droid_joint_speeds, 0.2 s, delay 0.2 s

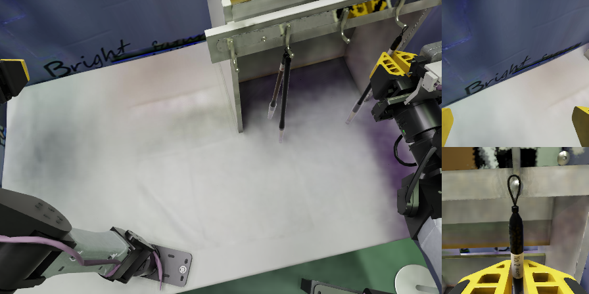R joints 1 70 37 33 -24 0, 390 -153 276, 90 43 -1, 43 -90 0, 8. L joints 63 91 93 -60 49 49, 277 498 292, 83 -4 -56, -3 -100 3, 94. Camera 55 -4 713, 31 17 -94, 22 -97 -10

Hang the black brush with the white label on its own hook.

[0.02, 0.10, 0.03, 0.06, 0.02, 0.00, 1.00, 0.00, 0.00, 0.00, 0.00, 0.00, 0.00, 0.00]
